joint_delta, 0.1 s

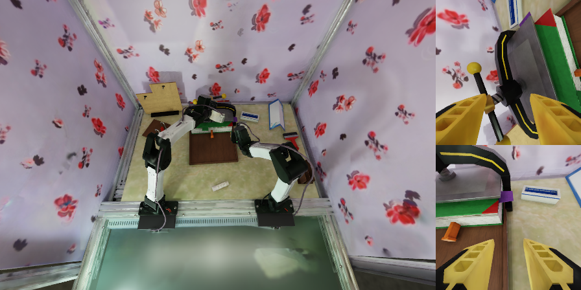R joints 29 100 48 14 20 18, 418 -138 93, 81 6 -58, 3 -100 -5, 43. L joints -30 119 101 -18 -4 89, 516 13 200, 73 -35 -59, -52 29 -81, 65. Camera -167 -2 963, 50 -1 -86, -2 -100 0

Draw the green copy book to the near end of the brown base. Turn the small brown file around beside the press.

R550541577407546544494 L539455478395556495504
